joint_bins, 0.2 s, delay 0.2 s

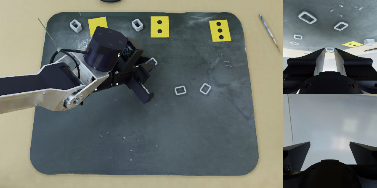R joints 22 2 0 3 32 -8, 233 -359 174, 98 -19 2, 19 97 -12, 88. L joints -48 107 55 12 4 3, 307 -18 52, 46 -62 -64, 80 60 0, 19. Camera -7 -5 706, 35 0 -94, -1 -100 -1

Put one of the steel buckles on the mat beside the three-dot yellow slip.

128 128 128 128 128 128 255 131 149 156 120 139 137 36
